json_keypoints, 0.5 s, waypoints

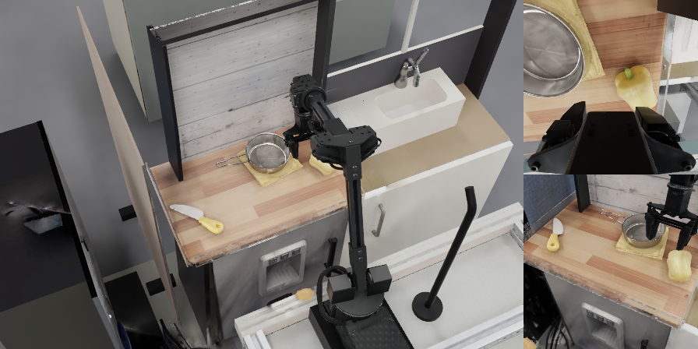R 343 -68 73, -27 -1 -96, -11 -99 4, 51. Camera -428 374 1196, 54 -23 -81, -40 -92 0
{"arm": {"points": [375.0, -67.3, 189.0, 346.6, -33.3, 72.0, 338.6, -103.5, 75.0]}}

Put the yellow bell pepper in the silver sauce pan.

{"arm": {"points": [386.1, -77.9, 176.6, 330.5, -62.2, 65.5, 357.7, -128.2, 65.5]}}
